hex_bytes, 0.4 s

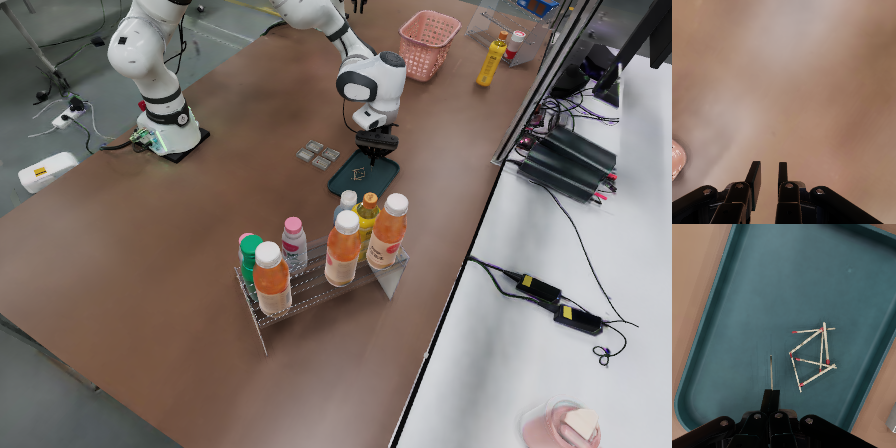R 175 843 881, 1 100 0, -99 1 16, 1. L 117 592 1380, 0 100 -8, -99 -1 -13, 18. Camera 884, 5 81 59, 100 -6 0

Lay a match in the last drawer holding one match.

7939DA7C980180A200FFD800800800800800800CC0
